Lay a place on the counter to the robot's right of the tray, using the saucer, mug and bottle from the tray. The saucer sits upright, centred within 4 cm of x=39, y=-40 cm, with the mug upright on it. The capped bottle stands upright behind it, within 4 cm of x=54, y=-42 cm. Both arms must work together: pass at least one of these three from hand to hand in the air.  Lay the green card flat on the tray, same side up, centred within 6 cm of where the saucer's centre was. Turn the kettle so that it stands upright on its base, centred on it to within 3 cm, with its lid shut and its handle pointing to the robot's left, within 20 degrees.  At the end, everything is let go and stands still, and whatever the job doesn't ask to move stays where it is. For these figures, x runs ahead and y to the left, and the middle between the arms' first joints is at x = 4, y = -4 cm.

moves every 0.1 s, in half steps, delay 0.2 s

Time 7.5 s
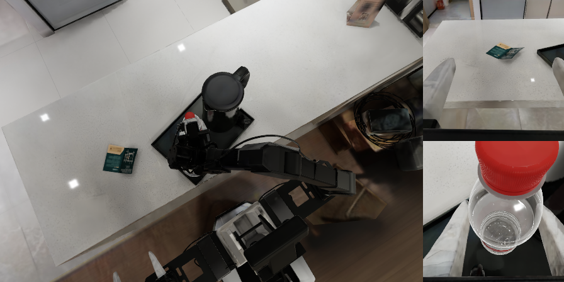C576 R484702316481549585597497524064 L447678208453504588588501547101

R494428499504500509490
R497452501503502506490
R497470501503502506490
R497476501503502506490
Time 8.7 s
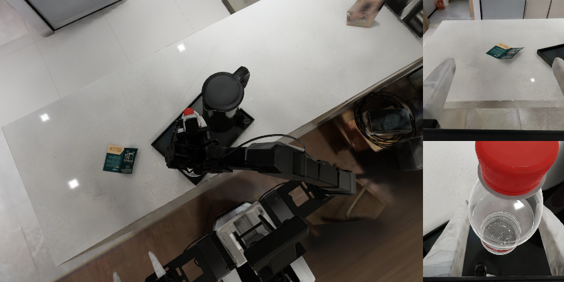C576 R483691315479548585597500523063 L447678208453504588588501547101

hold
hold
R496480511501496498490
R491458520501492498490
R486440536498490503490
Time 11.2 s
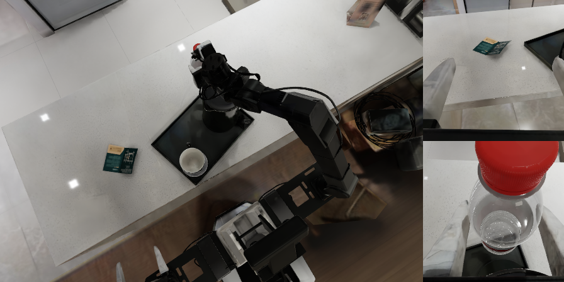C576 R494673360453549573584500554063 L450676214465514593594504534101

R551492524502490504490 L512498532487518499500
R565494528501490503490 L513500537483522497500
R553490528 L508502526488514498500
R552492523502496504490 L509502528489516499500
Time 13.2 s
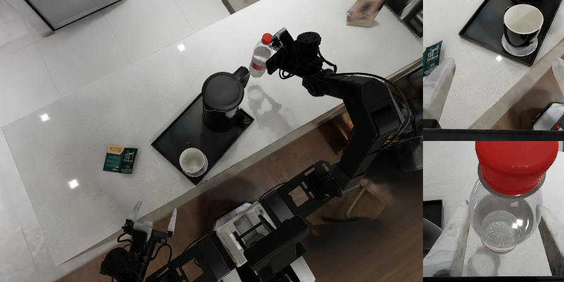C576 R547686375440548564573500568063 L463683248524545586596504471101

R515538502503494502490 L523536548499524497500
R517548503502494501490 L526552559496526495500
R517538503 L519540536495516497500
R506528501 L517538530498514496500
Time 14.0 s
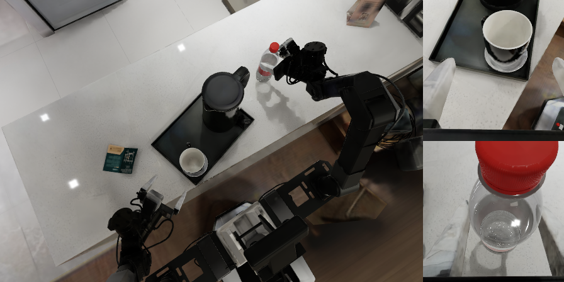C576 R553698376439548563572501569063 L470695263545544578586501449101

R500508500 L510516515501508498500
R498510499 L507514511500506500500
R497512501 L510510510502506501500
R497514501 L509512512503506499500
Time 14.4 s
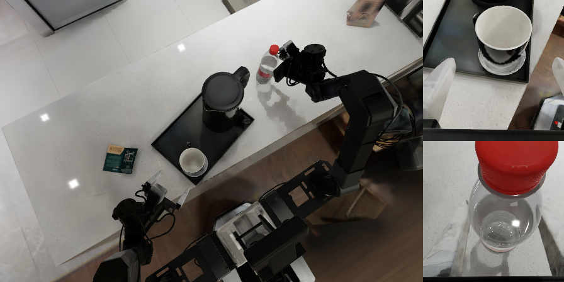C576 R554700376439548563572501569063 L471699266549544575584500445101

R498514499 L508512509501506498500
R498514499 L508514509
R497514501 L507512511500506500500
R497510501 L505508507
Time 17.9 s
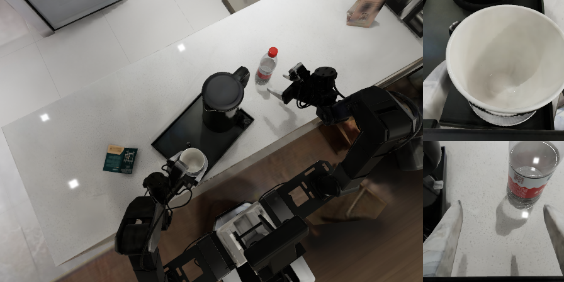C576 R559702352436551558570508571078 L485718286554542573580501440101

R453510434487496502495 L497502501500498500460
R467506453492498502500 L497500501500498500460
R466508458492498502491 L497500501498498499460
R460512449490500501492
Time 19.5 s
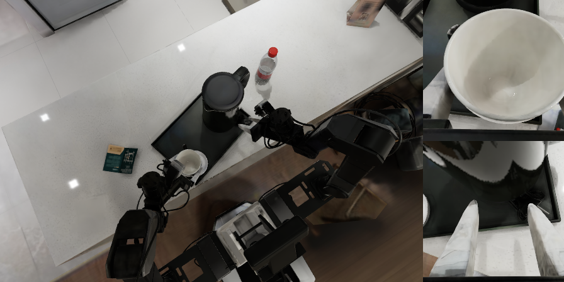C576 R529709316433562542569531566047 L482709283553545572581498442089

R446516442487498502495 L444458477507500499490
R464512459493498501500 L461462487509500500490
R464512459493498501492 L466468487509500500490
R457514455490500501492 L464472482507502499490
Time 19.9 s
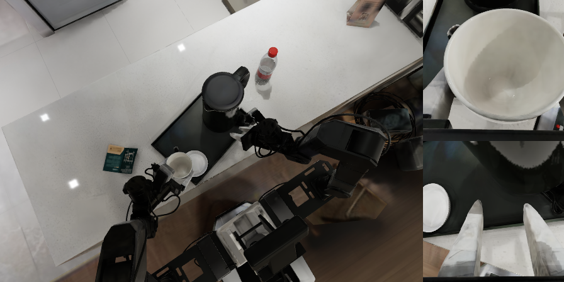C576 R521711308432563538569536563039 L473705279553545572581498442089

R446518442488496500495 L450472478506500501490
R465512460493498501500 L466474487508500502490
R470510464495500501493 L477474496506500501490
R470510464493502501493 L486478497506502501490
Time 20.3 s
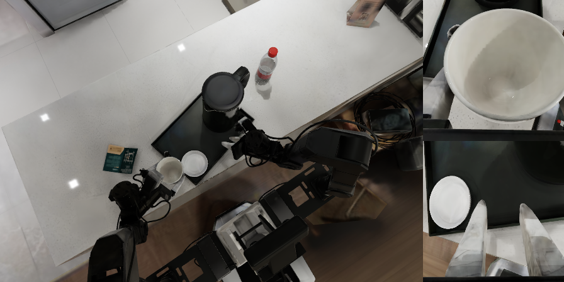C576 R513714299431565533568541561032 L466703274553545572582498442089

R467512461493498501500 L485478498509502500490
R475508467 L488478500509502500490
R480508475496500500500 L488480500506502501490
R488506481 L493482501506502501490
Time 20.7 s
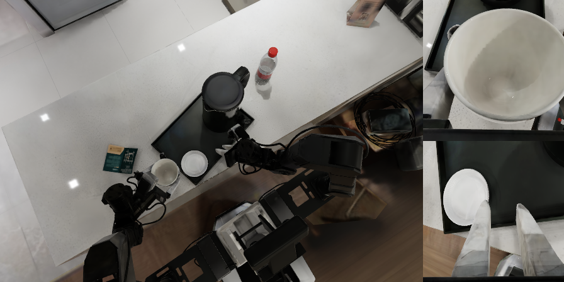C576 R508715294431565532568545558026 L464702273553545572581497442089

R492506486 L497482505508502502490
R492506486498500499500 L500482504509502500490
R490506485 L500482504509502500490
R491506488496500500500 L501484503506504501490
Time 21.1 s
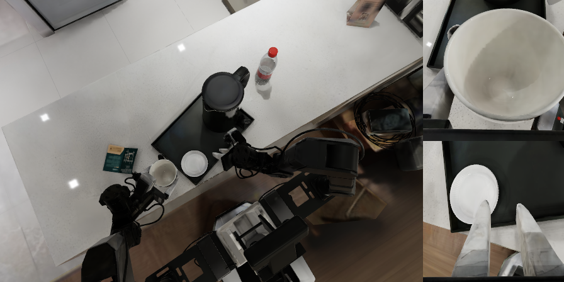C576 R505715291430565530568546557026 L463701273553545572581498442089

R492506486 L500486504506502501490
R492506486 L500488504506502501490
R494506490 L499492502
R499504495
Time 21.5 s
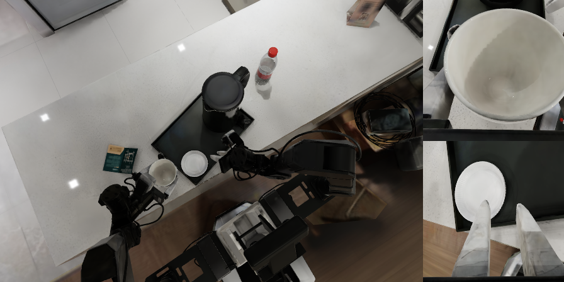C576 R503716289430565529568547556026 L463700273553543573581500441089

R501504498
hold
hold
hold
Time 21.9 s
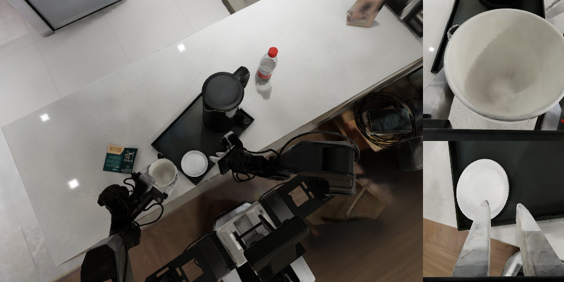C576 R503716288430566529568547556026 L463700273554543573580500440089

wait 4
R488520505
R475540511
R469556514
R465558517
R471546515
R479534513
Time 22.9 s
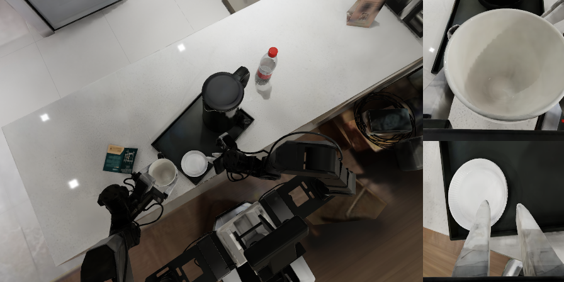C576 R497726290431566529568547556026 L463700273554543573580500440089

R481524512
R482524511
R489516507499500502481
R495506504499500502481
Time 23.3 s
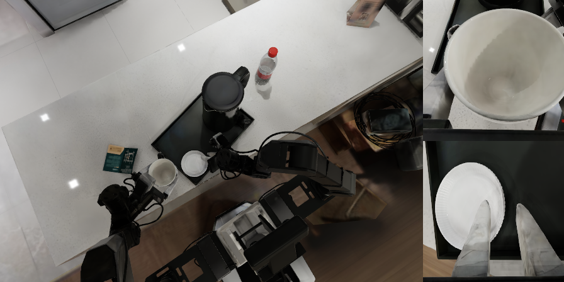C576 R494732292431566529568547556026 L463700273554543573580500440089

R500502504500500500484
R500500504500500500494
R501502503
hold
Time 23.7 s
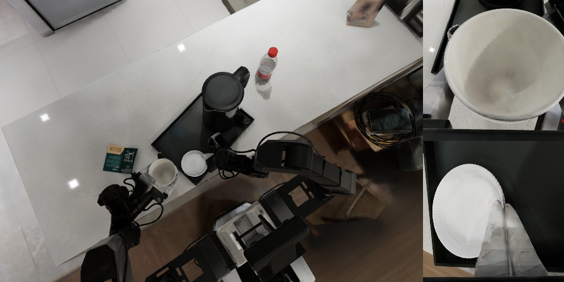C576 R493732292430566528568548556003 L463700273554543573580500440089

R501478503
R501454503
R499440502
R495436501
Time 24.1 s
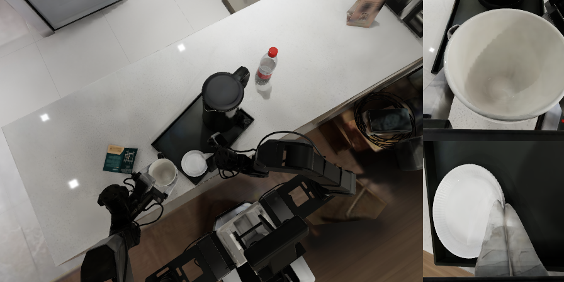C576 R494731292432568528569546556003 L463700273554543573580500440089

R493456501
R493476501
R496490500
R496490500
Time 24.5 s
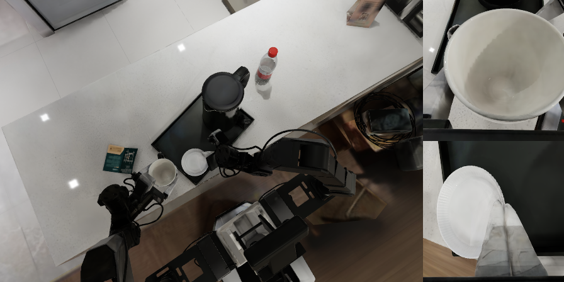C576 R494724292432567528569547556002 L463700273554543573580500440089

R496490500
R496490500
R496490500
R496492500
R497496501
hold
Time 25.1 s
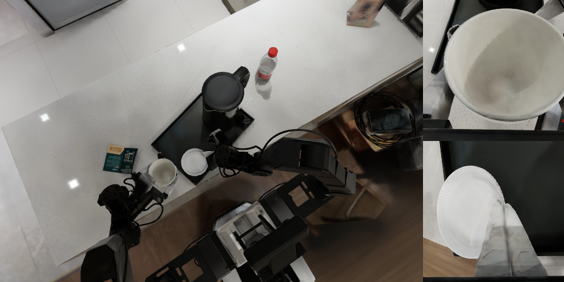C576 R493723292431567528568547556002 L463700273554543573580500440089

hold
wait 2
R526502503
R552502509
R572502516
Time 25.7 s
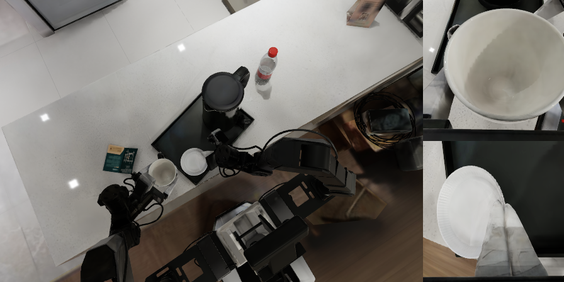C576 R494722292430565528567548556002 L463700273554543573580500440089

R578502521501500498498
R578502521
R554504515498500499498
R553502516498498499498
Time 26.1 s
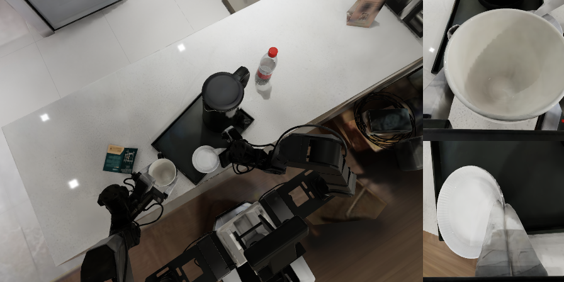C576 R507722296430565528567547557002 L463700273554543573580500440089

R561498523
R574496531500498500498
R556500523
R554500526
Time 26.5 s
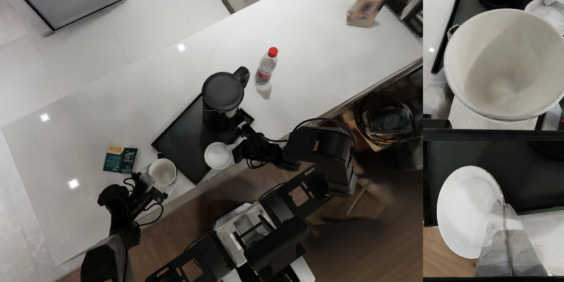C576 R518722299429565526565547560002 L463700273554543573580500440089

R559496529
R570494540
R553498528
R548498532
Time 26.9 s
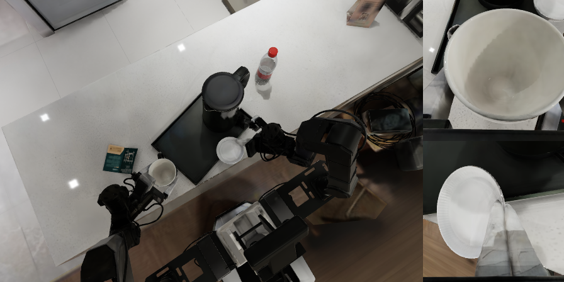C576 R530721305429565525565547560002 L463700273554543573580500440089

R553498537498504499498
R566496549498510499498
R547498534498506499498
R546500536498510499498
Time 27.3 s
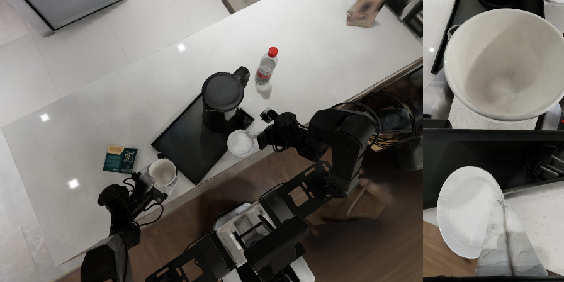C576 R539720312429565527566547559002 L463700273554543573580500440089

R551500540497510501498
R561498551498516499498
R544498539498512499498
R540498539499512502498
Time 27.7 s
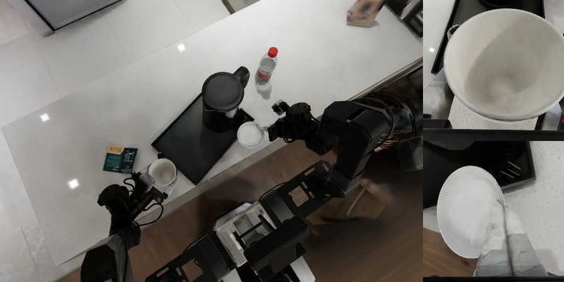C576 R549720320432566531570547554002 L463700273554543573580500440089

R548500546499514502498
R560502553498518499498
R543502538498514499498
R542504535497514501498
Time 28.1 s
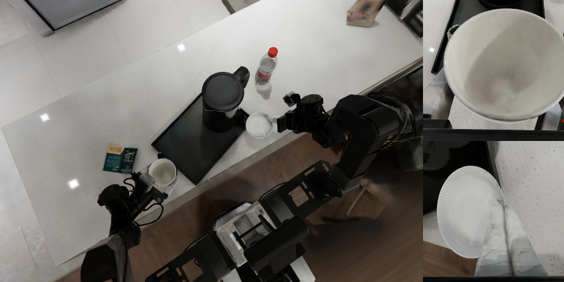C576 R558720328434566537574547548002 L463700273554543573580500440089

R551506540497514501498
R562510549498518499498
R545510535497512501498
R541518528497512501498
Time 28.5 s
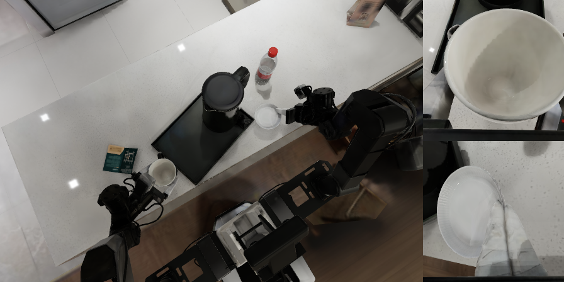C576 R568720337438565544579547541002 L463700273554543573580500440089

R544526527497512501498
R544528527497512501498
R526518515497508501498
R512522507
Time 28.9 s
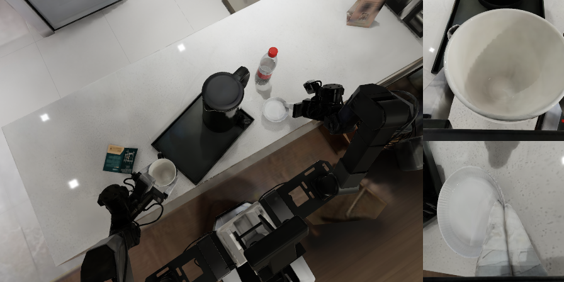C576 R576723342442566548581547534002 L463700273554543573580500440089

R507528504
R509534500
R507526499496502500498
R504522498
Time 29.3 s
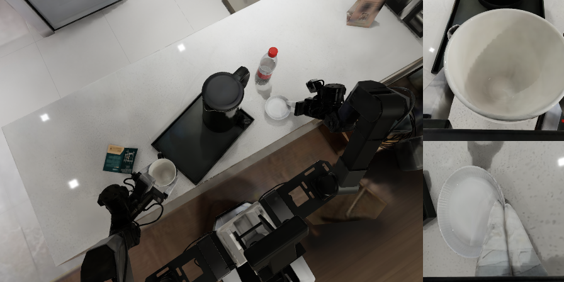C576 R578727345442565549582547534002 L463700273554543573580500440089

R500520496
R500522496
R500522496
R500522496
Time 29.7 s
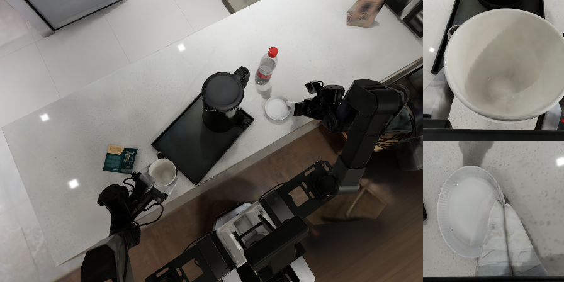C576 R578730345443565550582546533002 L463700273554543573580500440089

R499518495
R499512495
R501510494
R501510494
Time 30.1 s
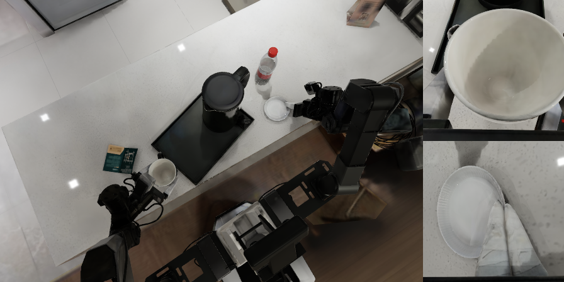C576 R578731345443565550582547534002 L463700273554543573580500440089

R501510494
R501508494
R501506494
R501506494
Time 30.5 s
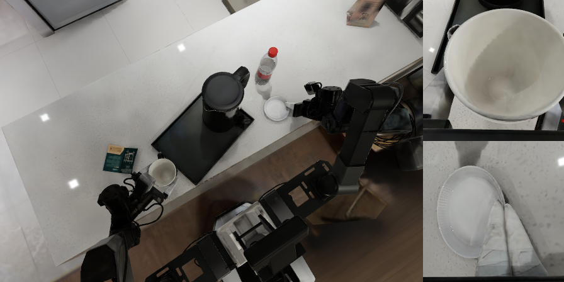C576 R578732345442565550582547533003 L463700273554543573580500440089

R500506496
R500504496
R502504497
R501504498
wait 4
R500498500500500500514 L523500508
R500498500500500500512 L545502514500502500490
R498490503503500502518 L568504518500508500490
R499488506505500503511 L574508519498508499490
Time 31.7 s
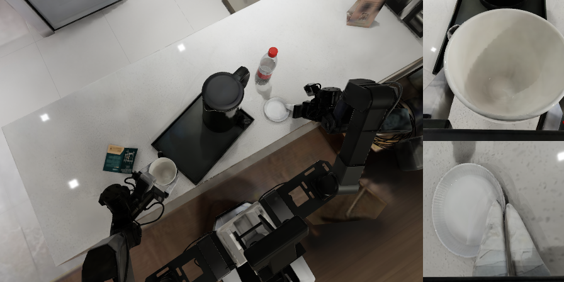C576 R578734344443567548582548532013 L466699275553542573581501441089

R499488506503500502506 L576506520498506499490
R504476500502500501505 L575504522498506499490
R510462494502500501505 L577502523500508500490
R514450496 L577502523500508500490
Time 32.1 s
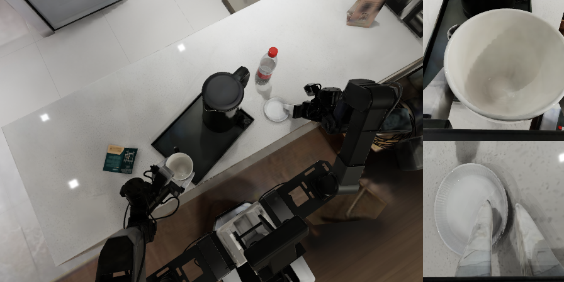C576 R579733343443567547582548532024 L480700279556543571578500438089

R508462502506502501500 L549504514
R500452491508498498500 L549504514500504500490
R493436475508492493500 L560502520500502500490
R491418472511490493500 L579500522502508501490
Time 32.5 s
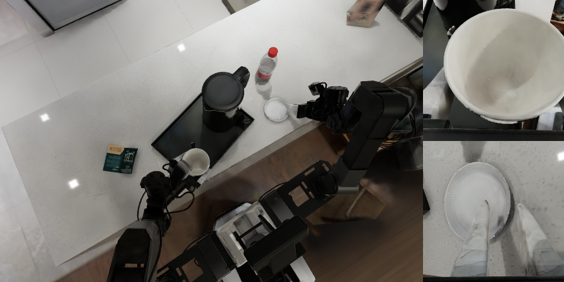C576 R581727341444568547583547531027 L491700282558543569577500436089

R492442486509494496500 L552502514502506501490
R482448483511492493500 L547504515500504500490
R470446472510490487500 L554504522498502499490
R461430464514486487500 L574500524500506500490
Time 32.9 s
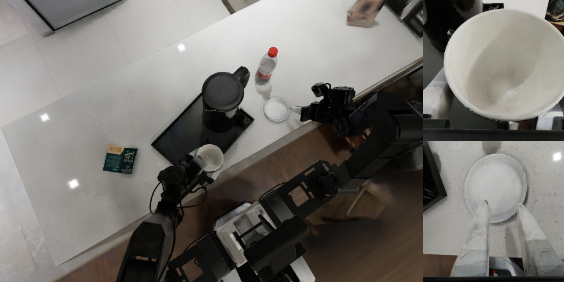C576 R580718335446570546584540536027 L502700285560543567574501433089

R471446479513488494500 L555502517
R469448478510488494505 L551502520500504500490
R467446470509488489505 L555504524500502500490
R456430464513484489500 L569502528501504498490
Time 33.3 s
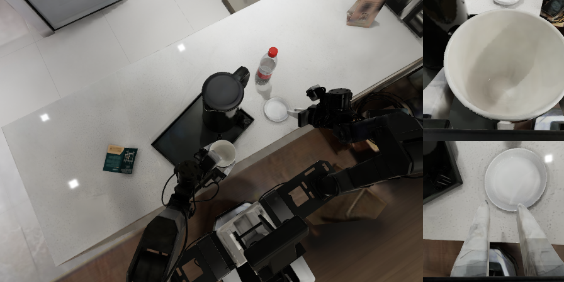C576 R575710328450574545584531544029 L513700289562544565572500431089

R467446477512490495500 L554502519
R466446474512490495500 L549502523500504500490
R466444467510488490500 L555502529
R456430461512484491500 L567500536500504500490
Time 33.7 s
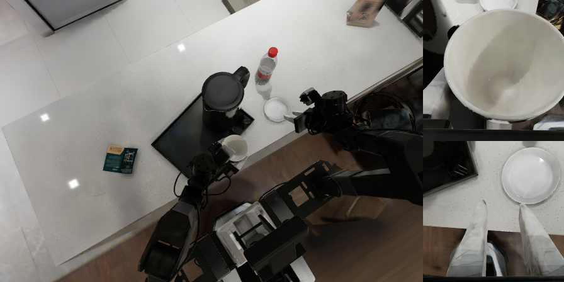C576 R569701321454576545584521550031 L523701294564543563570500429089

R465446476509488496500 L552500523
R464452475509488496500 L543502525501502498490
R467456472508490493500 L540502527501502498490
R462456469507488495500 L541500528
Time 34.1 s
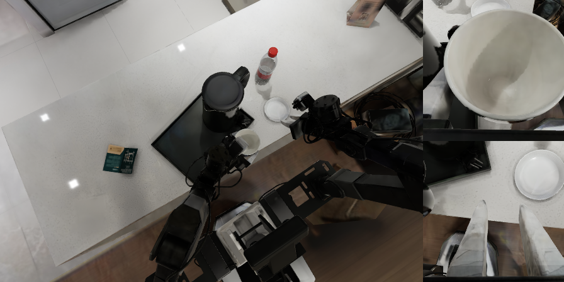C576 R564693315457578545581511557031 L533701299566543561568500427089

R469460478508490498500 L536500521
R473468482505492499500 L531498518
R482474487503494502500 L519498511500500500490
R483478490503496502500 L516498509
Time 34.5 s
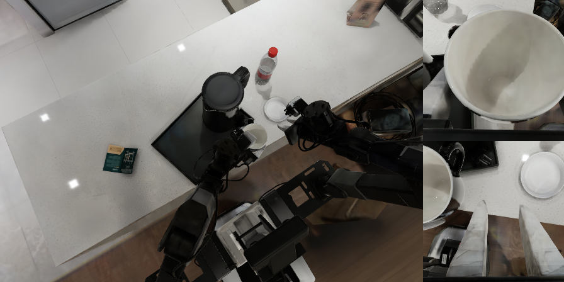C576 R559688310460580545578504563031 L540701303567543561567500426089

R484480491503496502500 L515498511
R483480490503496502500 L517496510503500499490
R484482491503496502500 L516498509
R484482491 L514498508
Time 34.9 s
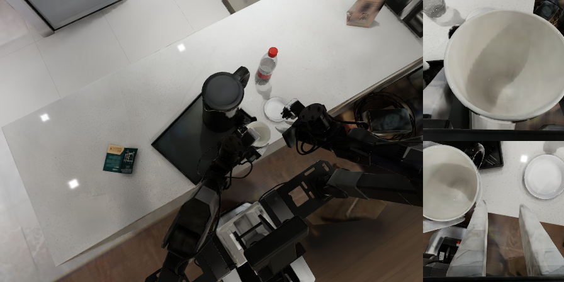C576 R557686308460580545576502564031 L542701305567543560567500426089

R484484491502498501500 L516498509500500500490
R488486493 L512498507
R490490497 L507496504
R494490499 L503498502
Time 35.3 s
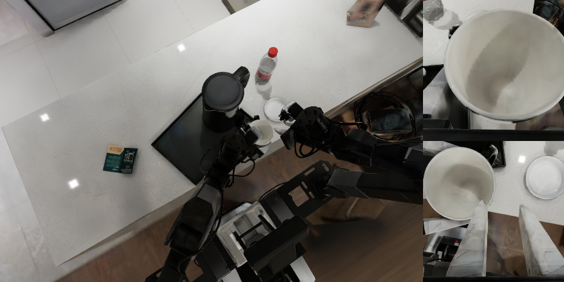C576 R555684307461580545575500566031 L544702306567543560566500425089

R496492500 L503496502
R495492501 L503496502
R495492501 L502496501
R496492500
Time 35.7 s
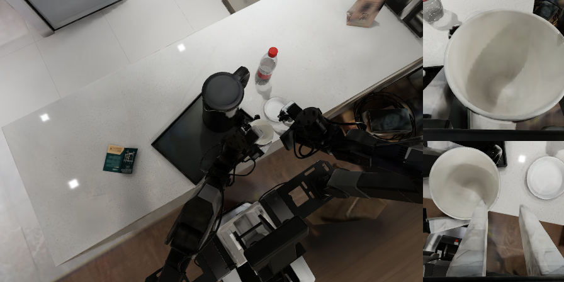C576 R555684307461580545575500566031 L544702306567543560566500425089

R497494501
hold
hold
hold
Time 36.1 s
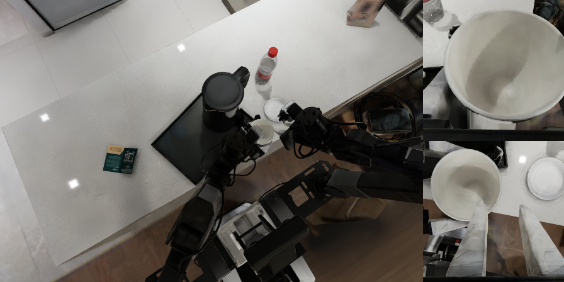C576 R555684307460580545575500566031 L544701306567543560567500425089

hold
R492520507
R485544514
R492542509
R498542508
R493536512
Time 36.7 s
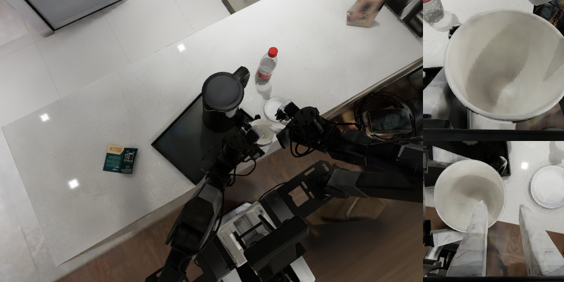C576 R552688308459579546575501566031 L544701306567543560567500425089

R489538515
R495538509498498496500
R496526507
R499522506
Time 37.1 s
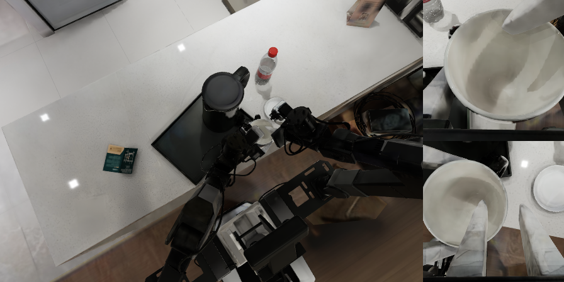C576 R550693311458578546575501567031 L544701306567543560567500425089

R499520506
R499520506
R498518508
R496518507
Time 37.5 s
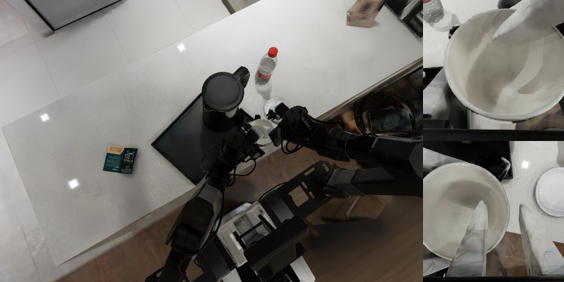C576 R549696312458578546575501567031 L544701306567543560567500425089

R497518505
R501514503499500497469
R503508499499500497469
R503506499499500497482
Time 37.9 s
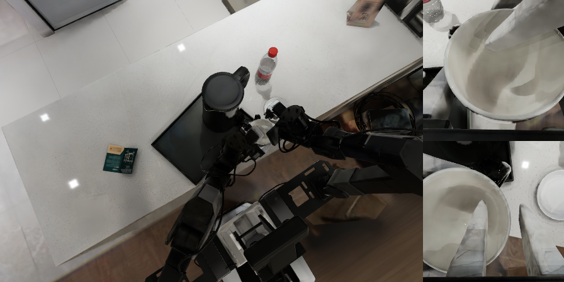C576 R548698313458578546575501567018 L544701306567543560567500425089

R503506499499500497493
R503506499499500497493
R503506499498500499493
R503506499
R501504498
hold
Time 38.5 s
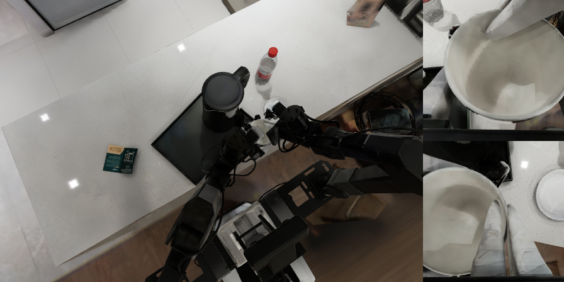C576 R548698313458578546575501567007 L544701306567543560567500425089

hold
L502498501500500500514
L502498501500500500512
L502498501502500501511
R496492502 L498518496
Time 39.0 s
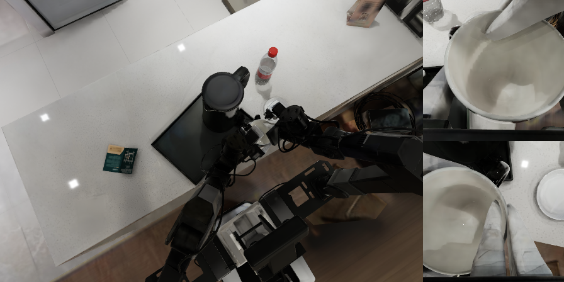C576 R549700313460580544575500567007 L545699307568541561567501425100

R495488504 L496526495494500503500
R495488504 L495520497
R495492504 L497514498
R496494502 L498510499
